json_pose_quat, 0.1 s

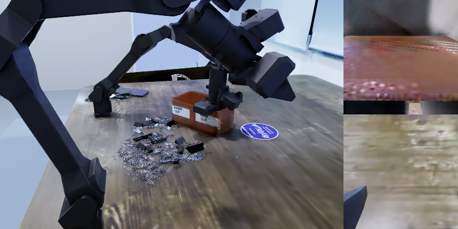R 358 -307 290, 78 2 -62, 1 -100 -1, 86. L 397 91 36, 0 1 -100, -81 -59 0, 4. Camera 101 -724 435, 16 90 -40, 98 -18 0
{"right": {"position": [0.358, -0.307, 0.290], "rotation": [0.007, -0.900, -0.002, -0.436], "gripper": 0.086}, "left": {"position": [0.397, 0.091, 0.036], "rotation": [0.002, -0.891, 0.453, 0.004], "gripper": 0.004}}

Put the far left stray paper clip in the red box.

{"left": {"position": [0.398, 0.091, 0.038], "rotation": [0.002, -0.890, 0.456, 0.003], "gripper": 0.000}}
